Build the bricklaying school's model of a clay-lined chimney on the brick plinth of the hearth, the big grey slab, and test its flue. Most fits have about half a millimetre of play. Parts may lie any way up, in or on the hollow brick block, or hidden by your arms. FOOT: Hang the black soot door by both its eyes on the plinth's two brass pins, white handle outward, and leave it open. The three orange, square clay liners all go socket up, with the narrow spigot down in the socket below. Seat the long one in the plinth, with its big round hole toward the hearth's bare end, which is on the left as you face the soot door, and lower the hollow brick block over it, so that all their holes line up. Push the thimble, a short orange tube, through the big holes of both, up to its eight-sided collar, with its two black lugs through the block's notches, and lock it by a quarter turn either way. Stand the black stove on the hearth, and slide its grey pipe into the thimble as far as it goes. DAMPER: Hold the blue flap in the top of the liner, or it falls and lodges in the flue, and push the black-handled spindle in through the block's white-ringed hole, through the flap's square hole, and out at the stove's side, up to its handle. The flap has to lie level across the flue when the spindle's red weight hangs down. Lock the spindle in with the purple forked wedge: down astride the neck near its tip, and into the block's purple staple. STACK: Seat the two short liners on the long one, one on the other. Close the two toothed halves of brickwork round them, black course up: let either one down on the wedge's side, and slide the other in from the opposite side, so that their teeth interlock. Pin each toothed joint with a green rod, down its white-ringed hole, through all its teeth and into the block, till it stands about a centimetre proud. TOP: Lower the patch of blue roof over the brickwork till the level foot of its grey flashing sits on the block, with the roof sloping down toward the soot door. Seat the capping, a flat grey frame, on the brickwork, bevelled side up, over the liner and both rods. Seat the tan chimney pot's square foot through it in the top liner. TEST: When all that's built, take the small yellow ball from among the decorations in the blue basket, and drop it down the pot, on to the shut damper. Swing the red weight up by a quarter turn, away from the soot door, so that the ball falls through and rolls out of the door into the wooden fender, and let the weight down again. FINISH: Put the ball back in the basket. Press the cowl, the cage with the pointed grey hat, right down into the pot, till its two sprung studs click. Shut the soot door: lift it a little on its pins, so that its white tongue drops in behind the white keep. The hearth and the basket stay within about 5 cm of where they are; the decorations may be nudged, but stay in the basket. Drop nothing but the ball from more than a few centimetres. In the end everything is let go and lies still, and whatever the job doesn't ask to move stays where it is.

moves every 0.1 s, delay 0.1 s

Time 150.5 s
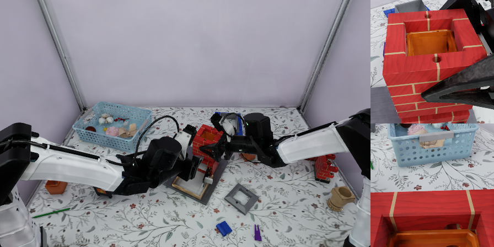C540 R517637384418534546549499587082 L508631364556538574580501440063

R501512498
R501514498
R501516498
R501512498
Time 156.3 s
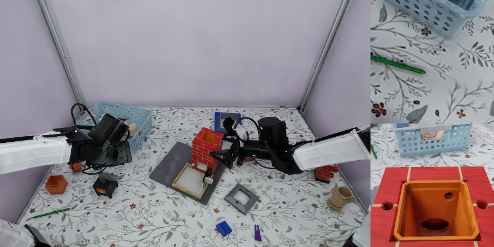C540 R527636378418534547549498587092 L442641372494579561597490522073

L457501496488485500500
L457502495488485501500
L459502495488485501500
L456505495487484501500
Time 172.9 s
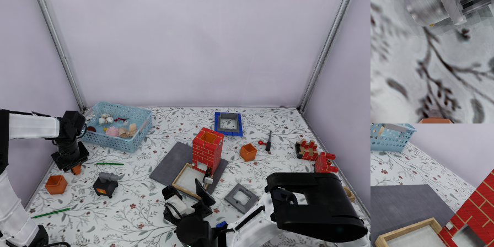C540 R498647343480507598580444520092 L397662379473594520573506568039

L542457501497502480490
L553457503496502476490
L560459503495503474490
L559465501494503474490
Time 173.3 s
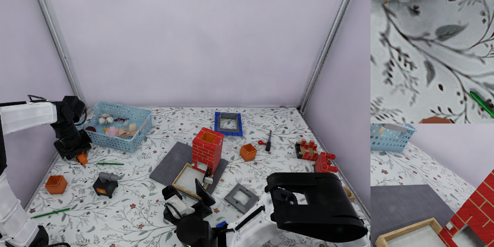C540 R498647343480507598581444521092 L407650382491598520575494566039

L555473500493503476490
L548481498492502479490
L548483499493502479490
L549480501494502479490
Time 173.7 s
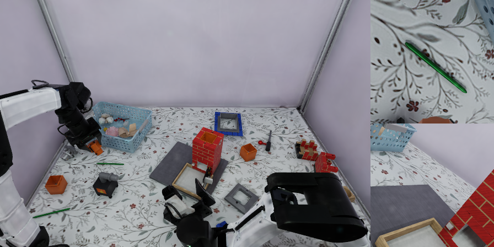C540 R498647343480507598581444521092 L422641384512598516575481563039

L547480503495502480490
L549479505495503479490
L551480505495503478490
L549481504495503479490
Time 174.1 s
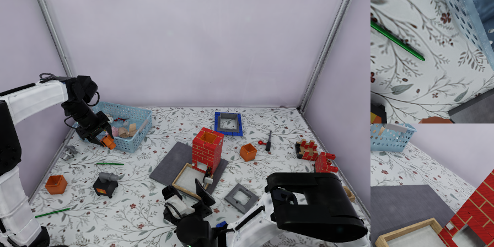C540 R498647343480507598581444521092 L434636387529595511573470561039

L551481504495503479490
L552481505495503478490
L549482505495503479490
L551482505495503478490
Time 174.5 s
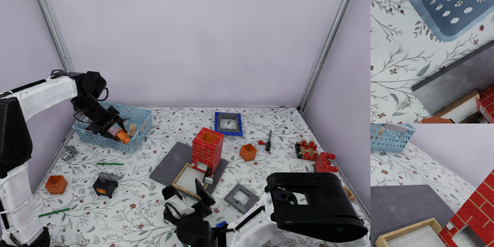C540 R498647343480507598581444521092 L447632389546589506570460559039

L552482506495504477490
L550481506496504478490
L552481508497504477490
L554481509497504475490
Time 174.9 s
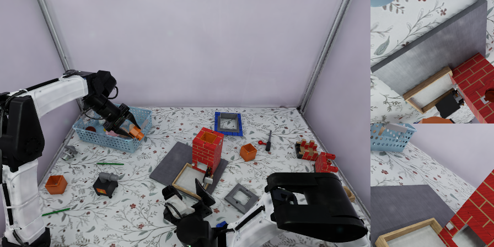C540 R498647343480507598581444521092 L459630391560580500564452559039

L549482509498504477490
L552482510498505476490
L553482510498505475490
L546482509498505478490
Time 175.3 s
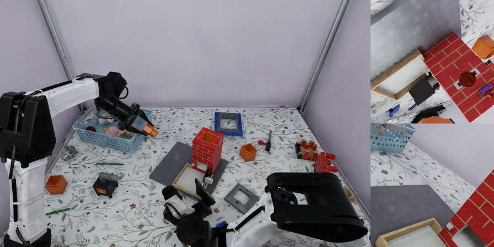C540 R498647343480507598581444521092 L471629393573568495557443559039

L548484508498506477490
L549484508498506476490
L551485508498506475490
L551486506497507475490
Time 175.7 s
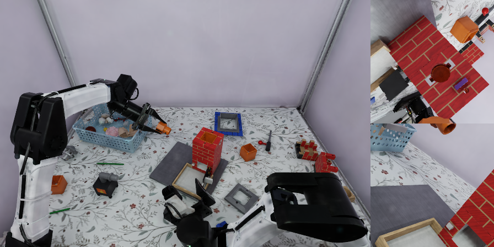C540 R498647343480507598581444521092 L483629396583555490550437560039

L547487504498507477490
L542489504498507478490
L535492502499506482490
L530497499499506484490
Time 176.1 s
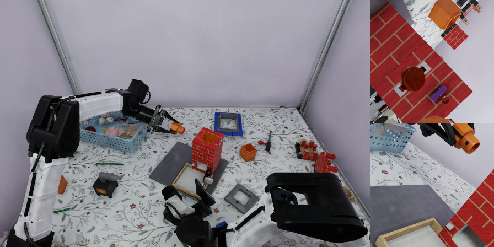C540 R498647343480507598581444521092 L495631398590541485541431560039

L523504495499505489490
L518510492499505491490
L515514491499504494490
L513515491500504494490
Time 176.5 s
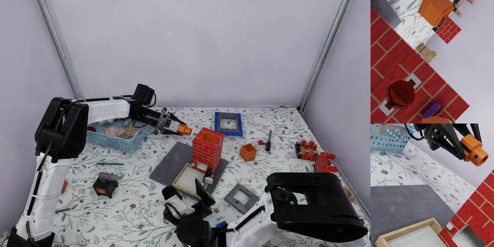C540 R498647343480507598581444521092 L500634398592534484537429560039

L512514491500503495490
L512512491500503495490
L511509491500503496490
L510506492500503496490
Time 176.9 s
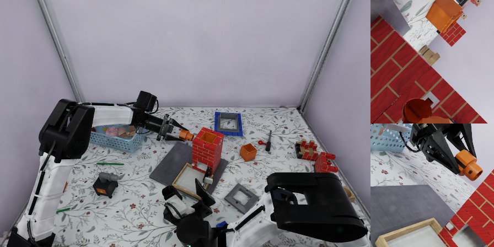C540 R498647343480507598581444521092 L502640397593533483537429560039

L508506492499503497490
L507506492499503497490
L507507491499503497490
L506507490498503498490
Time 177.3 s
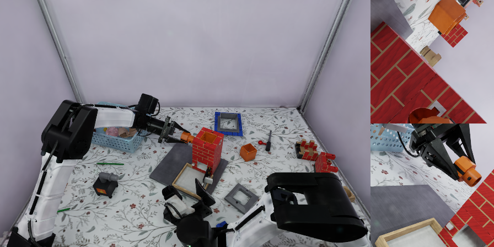C540 R498647343480507598581444521092 L503643397593533483536429560039

L506506490498503498490
L506504491498503498490
L505502492499503497490
L505501492499503497490
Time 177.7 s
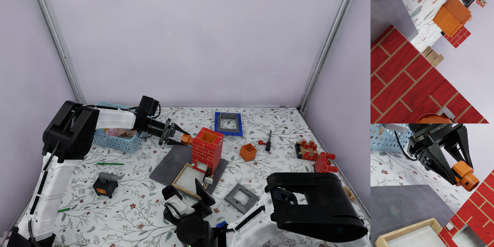C540 R498647343480507598581444521092 L504644396593533482537430561039

L505500492499503497490
L505499493499503497490
L505499493499503497490
L505499493499503498490
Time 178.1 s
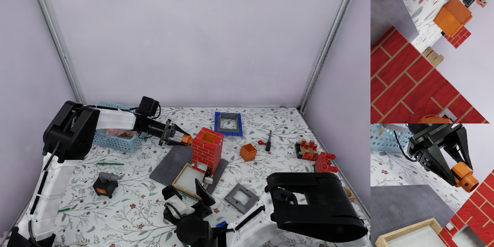C540 R498647343480507598581444521092 L504645396593533482537429560039

L503499494499502498490
L501498497
L500498499
L499497501
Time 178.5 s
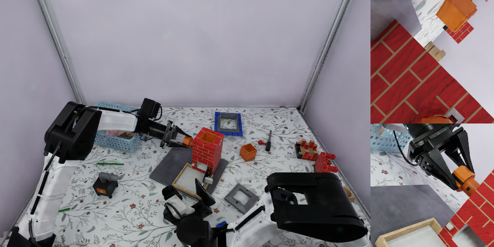C540 R498647343480507598581444521092 L505645394593531479537430561039

L499497501
L499498501
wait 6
L501498500
L501497499
L502497498
L501497499500500500490
L501497499
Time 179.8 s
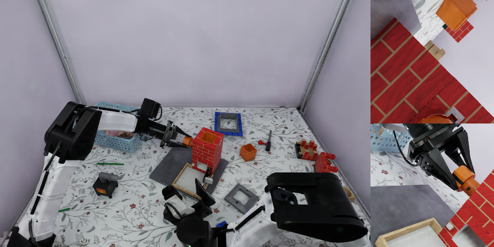C540 R498647343480507598581444521092 L505645394593531479537430561039

L502496500
L502496500
L502496500
L502496500
L501496500
L501496501
L500496501
L500496501
L500496501
L500496501
L500496501
L500496501
L500496500
L500495500500501499490
L501494500
L501495500
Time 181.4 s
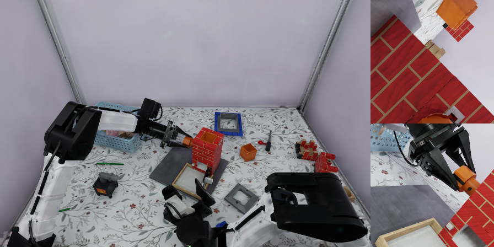C540 R498647343480507598581444521092 L505645393593530479537430561039

L501495500
L501495500
L501495500
L501495500
L501496500
L500498499
hold
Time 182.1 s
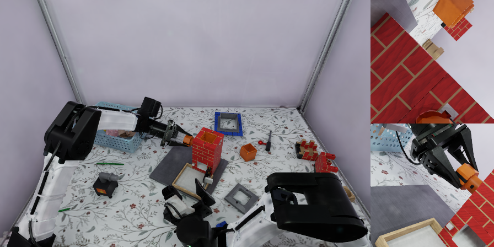C540 R498647343480507598581444521092 L506644394593530479537429560039

hold
hold
hold
hold
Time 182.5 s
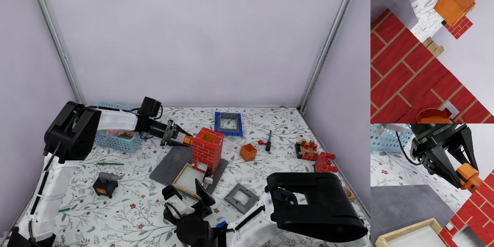C540 R498647343480507598581444521092 L506643393593530478537430561039

hold
L500502500
L500502500
L501503500
L501504500
L501504500
L501504500
L501504500
L501504500
L501504500
L500504500
L500505500
L499505500
L499505500
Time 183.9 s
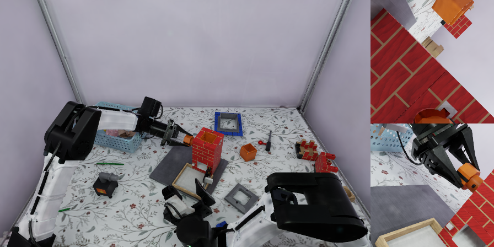C540 R498647343480507598581444521092 L506643393593529478537429560039

L499505499
L499505499
L499505499
L499505499
L499506499499499502490
L499506500
L500504500
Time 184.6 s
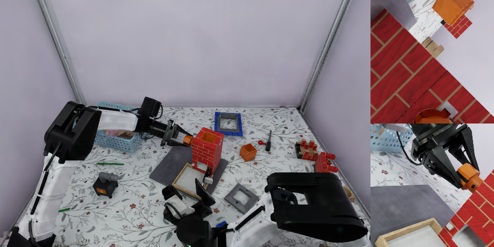C540 R498647343480507598581444521092 L506643393593529478537429560039

L500502500501499502490
L500502500
L500502500
L500502501
L500502501
L501501501
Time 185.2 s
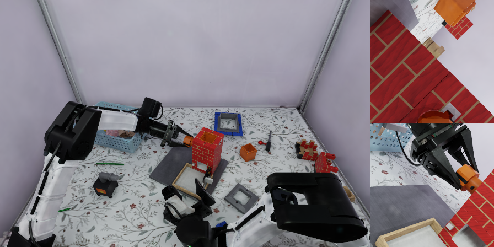C540 R498647343480507598581444521092 L506644393593530478537430561039

L502500501
L504499499
L505498498
L505498498
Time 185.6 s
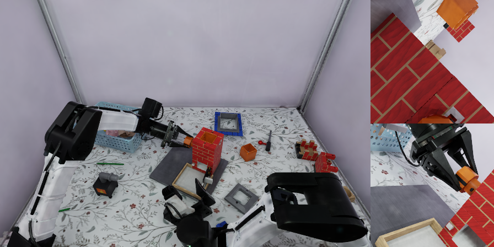C540 R498647343480507598581444521092 L506645393593531479538430561039

L504498499
L503498499
L503498499
L503498499
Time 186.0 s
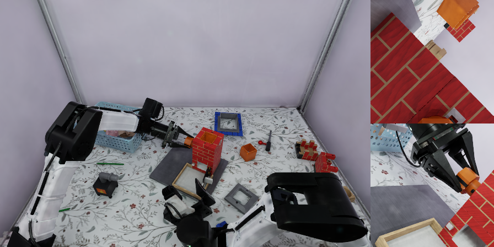C540 R498647343480507598581444521092 L507645393593531479538430560039

L503498499
L503498499
L503498499
L503498499
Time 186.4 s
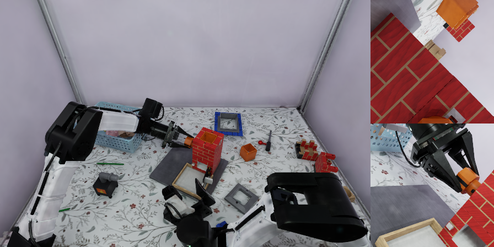C540 R498647343480507598581444521092 L507645393593531479537430561039

L502498499
L502498499
L502498499
L502498499
L502498499
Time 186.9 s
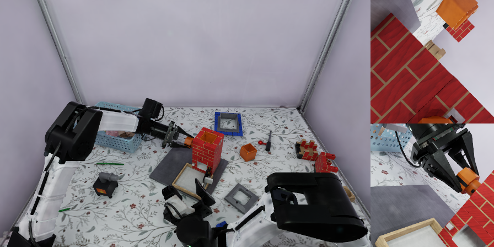C540 R498647343480507598581444521092 L507645393593531479537430561039

L502498499
L502499499
L501499499
L501499499
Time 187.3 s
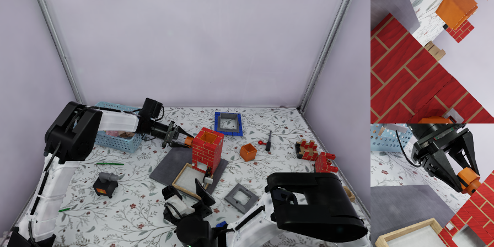C540 R498647343480507598581444521092 L507645393593531479537430561039

L501499499
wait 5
L502499499
L503499500
L505499499
L506499498
L508499496
L510499495
L512499494
L514499493
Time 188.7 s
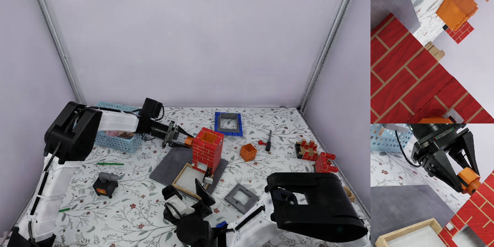C540 R498647343480507598581444521092 L507645393593532480537431562039

L515499492501502500490
L515499491502502499490
L515499491502503499490
L515499491503503499490
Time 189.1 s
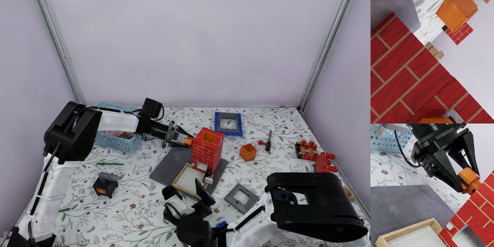C540 R498647343480507598581444521092 L507645393593532480537432563039

L515499492503503499490
L515499492503503499490
L515499491503503499490
L515499491503503499490
L515499492503503499490
L515499492503503499490
L515499491503503499490
L515499491503503499490
L515499491503503499490
L515499491503503499490
L515499492503503499490
L513499492503503499490
L511499493503504498490
L508499495503503498490
L505499496503503498490
L504499497503503498490
L502499498503503498490
L500499500502503497490
L499499501502503498490
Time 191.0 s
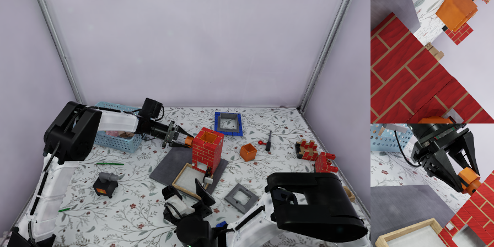C540 R498647343480507598581444521092 L507645393593532480537431563039

L498499502502502498490
L498499503501502498490
L498499503
L498499503
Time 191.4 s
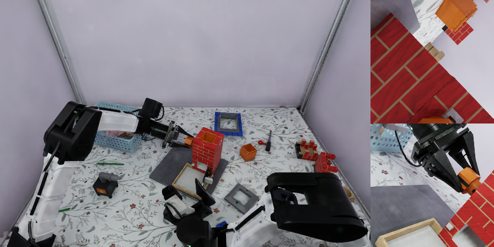C540 R498647343480507598581444521092 L507645393593532480537431562039

L498499503
L498499503
L498499503
L497500503
L496501504
L494501505
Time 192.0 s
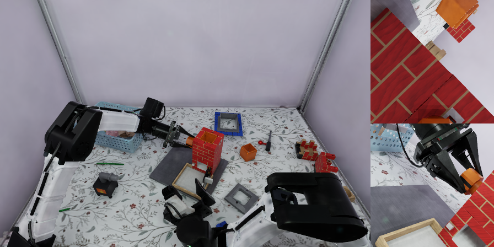C540 R498647343480507598581444521092 L508644392592532479538430561039

L494501504
L495501503
L495501504
L495501504
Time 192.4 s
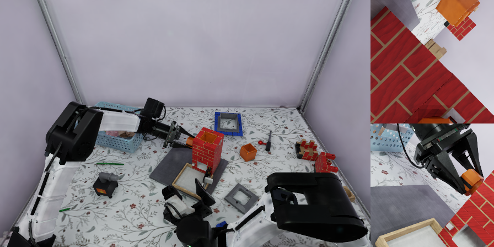C540 R498647343480507598581444521093 L508644392592531478538430560039

L497501503
L499501502
hold
hold
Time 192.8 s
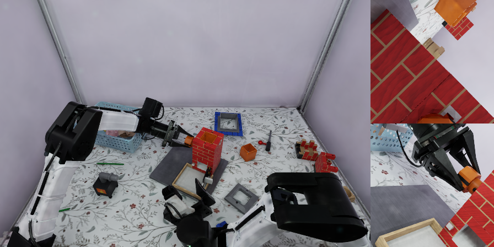C540 R498647343480507598581444521093 L507644393593530478537430561039

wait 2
L502501499
L503501498
L506501496
L507501494
L506501495499500501490
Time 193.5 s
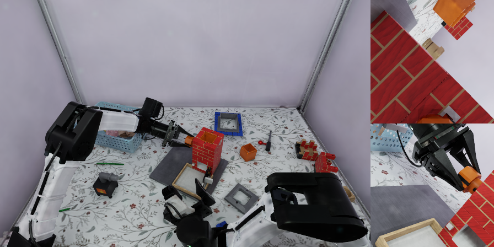C540 R498647343480507598581444521093 L507644393593530478537429560039

L506501495
L507501494
L507501494
L507501495
L507501494
L507501494
L507501495
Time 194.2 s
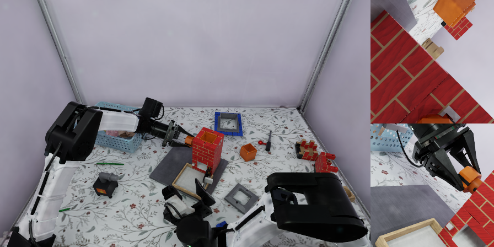C540 R498647343480507598581444521093 L507644393593530478537430561039

L506501495
L506501495
L506501495
L506501495
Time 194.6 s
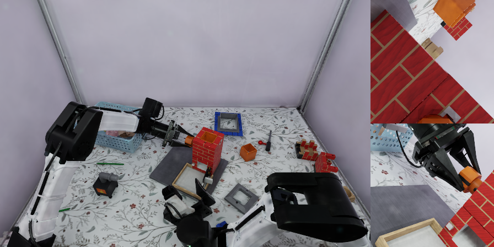C540 R498647343480507598581444521093 L507644393593530479536430562039

L506501495
L506501495
L506501495
L506501495
L506501495
L506501495
L504501496
L502501496502502500490
L499501498
L497501499501501500490
L497501499
L496501500
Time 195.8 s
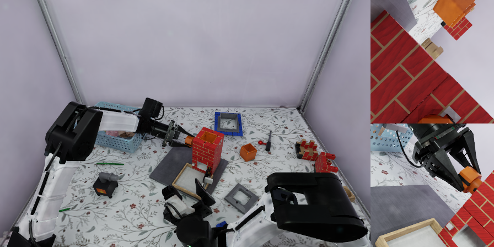C540 R498647343480507598581444521093 L507644393593530479536430561039

L495501501
L495501501
L495501501
L496501500
L497501500
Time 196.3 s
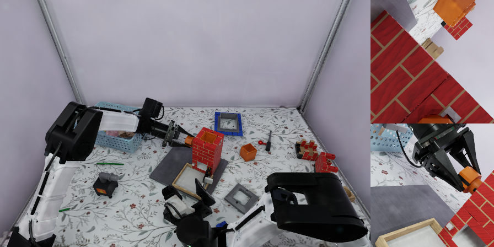C540 R498647343480507598581444521093 L507644393593530478536430561039

L499501498
L501501496
L501501496
L502501495
L502501495
L502501495
L500500498
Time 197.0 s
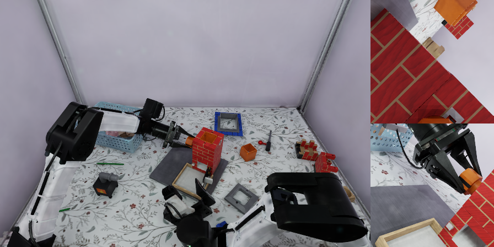C540 R498647343480507598581444521093 L509644391593529477537429560039

L492500504
L489500505
L489500505
L490500504
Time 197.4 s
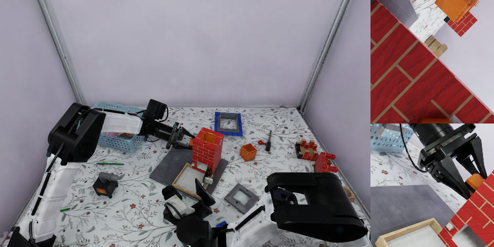C540 R498647343480507598581444521093 L511644390593530477538428559039

L492500503
L495500501
L498500499
hold
